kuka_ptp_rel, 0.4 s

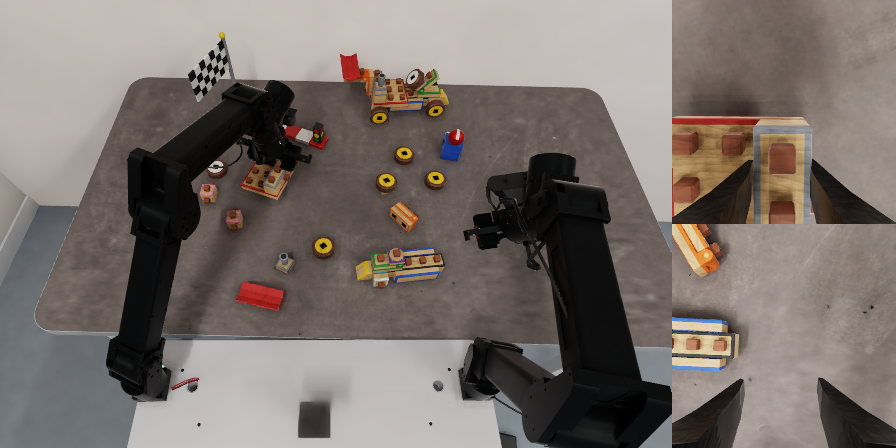R joints -11 62 58 -63 -7 -19, 238 -335 178, 39 4 -92, 15 -99 2, 43. L joints -26 135 122 -61 -1 -4, 475 89 80, 23 -10 -97, -36 -93 1, 31. Camera -142 -32 836, 52 -1 -86, 0 -100 1

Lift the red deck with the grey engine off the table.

R: GRIP(43.2)
L: PTP_REL {A1 0.00, A2 0.12, A3 0.30, A4 -0.20, A5 0.00, A6 0.00}
L: GRIP(0.0)
